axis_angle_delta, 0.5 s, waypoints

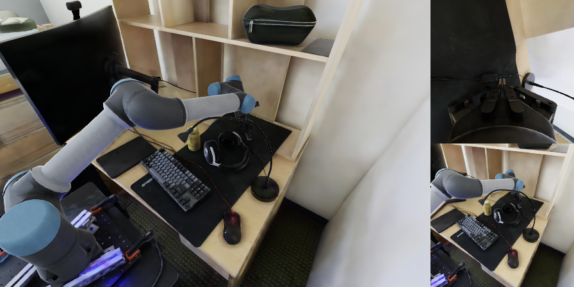R 808 -154 77, -26 -56 -78, -32 -72 62, 1. Camera 116 -495 697, 58 47 -66, 63 -78 0

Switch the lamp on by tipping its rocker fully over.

position: 0.2 0.1 -2.6; rotation: 0.92 -0.31 0.22 0.3; gripper: 0.0
